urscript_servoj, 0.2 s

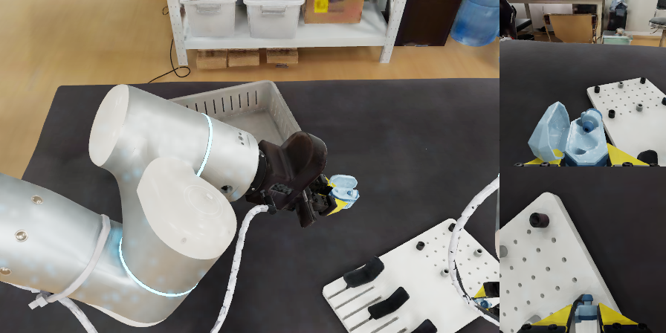R joints -14 -39 35 118 95 152 -16, 364 -314 50, 35 10 -93, -94 2 -35, 15. L joints -1 -52 -14 129 -23 99 97, 501 -91 141, 14 -80 -58, -98 -17 0, 23. Camera 101 47 681, 66 0 -75, -1 -100 -1
servoj([-0.2374, -0.6733, 0.6065, 2.0615, 1.6568, 2.6462, -0.2727]) # right
rq_move(209) # right
servoj([-0.0127, -0.9000, -0.2420, 2.2591, -0.4053, 1.7318, 1.6908]) # left
rq_move(187) # left

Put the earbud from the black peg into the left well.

servoj([-0.2377, -0.6733, 0.6205, 1.9766, 1.7412, 2.6948, -0.3629]) # right
rq_move(255) # right
rq_move(255) # left
